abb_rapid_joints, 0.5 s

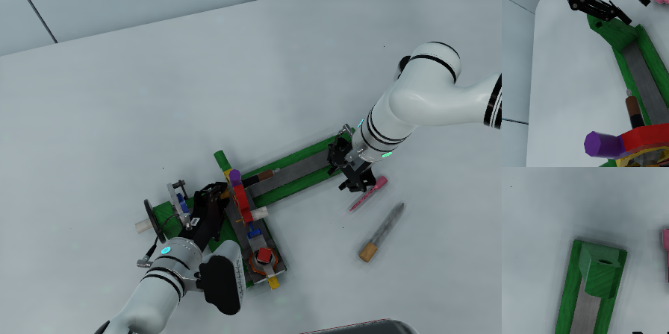R joints 53 83 -140 -75 -99 -66 -68, 321 -156 104, -2 18 -98, -94 -35 -4, 23. L joints -1 -110 135 95 177 24 -130, 342 36 100, 62 -49 -62, -69 5 -73, 21. Camera 112 49 1063, 26 -7 -96, -26 -97 0
T_ROB_R: MoveAbsJ [53.3,83.0,-140.3,-75.5,-99.2,-66.1,-67.9], vmax, fine, tool0;
T_ROB_R: g_MoveTo 22.6;
T_ROB_L: MoveAbsJ [-0.8,-109.6,135.1,95.3,177.4,24.2,-130.2], vmax, fine, tool0;
T_ROB_L: g_MoveTo 21.3;

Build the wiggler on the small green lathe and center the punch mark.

T_ROB_R: MoveAbsJ [50.8,80.3,-144.4,-82.3,-105.7,-65.7,-65.6], vmax, fine, tool0;
T_ROB_R: g_MoveTo 21.6;
T_ROB_L: g_MoveTo 0.0;
